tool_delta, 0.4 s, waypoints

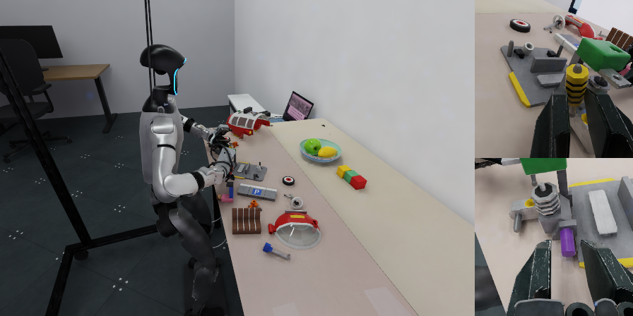R -35 545 799, 22 43 88, 93 17 -32, 21. L -34 529 916, 62 7 -78, -72 -34 -60, 13. Camera 587, 0 53 85, 100 0 0

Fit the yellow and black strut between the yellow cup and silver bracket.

R500500500500500500501 L496512504500500502487
